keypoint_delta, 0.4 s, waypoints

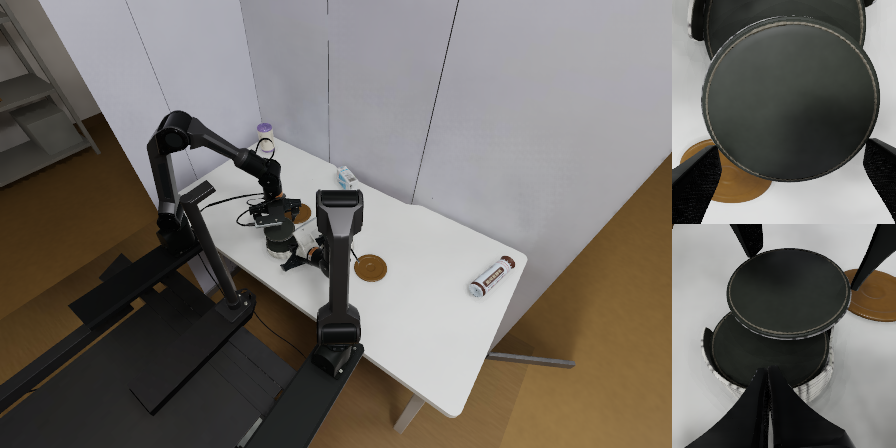R -140 842 657, -62 49 61, 70 0 71, 0. L -194 817 758, -4 99 13, -97 -1 -22, 95. Camera 890, 0 74 67, 100 0 0

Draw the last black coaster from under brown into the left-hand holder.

R500500500500500500500500500 L507516473513498520484496513
